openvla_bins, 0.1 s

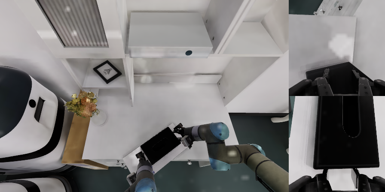R 193 244 860, -46 29 84, -51 -86 2, 45. L 0 355 793, -2 3 100, -52 -86 2, 45. Camera 951, 0 -51 -86

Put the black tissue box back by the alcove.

128 128 128 128 128 128 131 128 128 129 128 128 128 130
